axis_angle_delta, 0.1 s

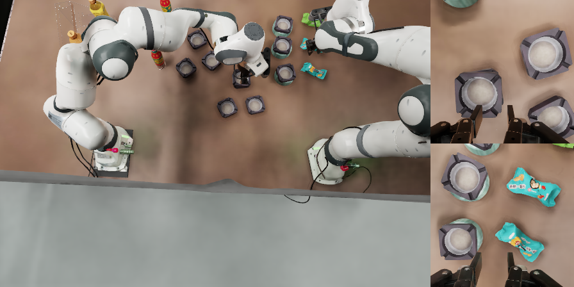R 432 -400 182, 0 0 -100, 25 -97 0, 36. L 314 -87 121, -1 0 -100, -100 -1 1, 36. Camera -202 12 1210, 18 1 -98, 6 -100 0

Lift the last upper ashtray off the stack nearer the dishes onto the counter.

right position: 0.0 0.0 0.0; rotation: -0.35 0.07 0.93 0.1; gripper: 3.5
left position: -0.1 -0.1 -0.2; rotation: -0.32 -0.42 0.85 0.1; gripper: 3.5
